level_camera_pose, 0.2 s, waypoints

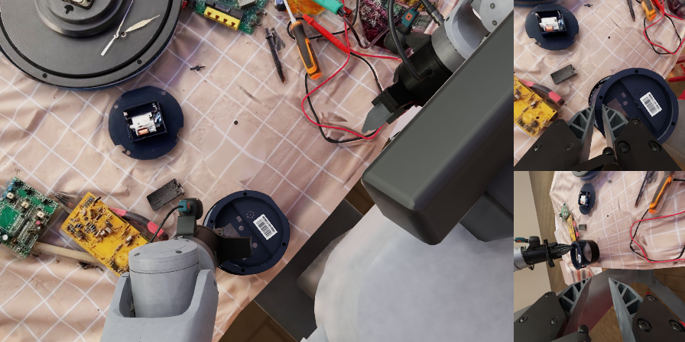R 155 956 213, -51 76 -39, 61 64 46, 26. L -67 1054 69, 11 95 30, 99 -13 6, 10. Camera 1139, 0 99 15, 100 0 0
R539739303449576461561564546026 L483764267511595530599487506010

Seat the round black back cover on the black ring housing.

L481765267510595531599487506000
